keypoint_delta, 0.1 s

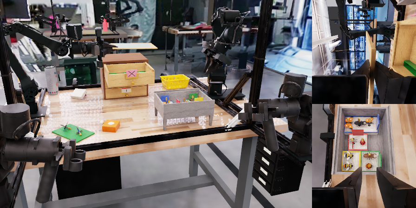R 215 288 1139, -51 85 -12, -22 0 97, 18. L -187 213 1284, 97 2 23, -2 100 0, 5. Camera 503, 0 36 93, 100 0 0

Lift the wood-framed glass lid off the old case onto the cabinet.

R500500500499500504501500495 L476512523500495502499505502
